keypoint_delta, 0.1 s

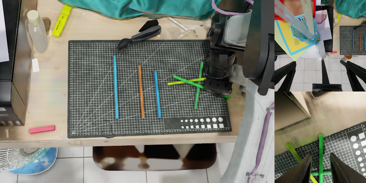R 315 807 380, 27 96 -9, -29 0 -96, 33. L -283 393 260, -4 88 47, 100 1 8, 90. Camera 845, 10 91 41, 99 -11 0

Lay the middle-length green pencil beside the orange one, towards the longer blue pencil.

R500510499501500503498500495 L500500500
